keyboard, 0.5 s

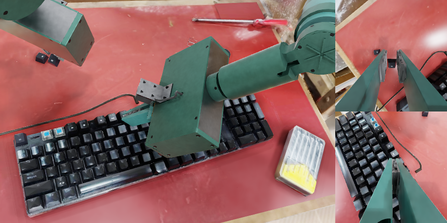R 33 454 238, -56 82 11, 18 0 98, 0. L -102 436 343, 12 93 36, 93 3 -38, 17. Camera 509, 17 86 48, 98 -19 0

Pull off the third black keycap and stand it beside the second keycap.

L> f19 w34 k3 e34 j1 x13
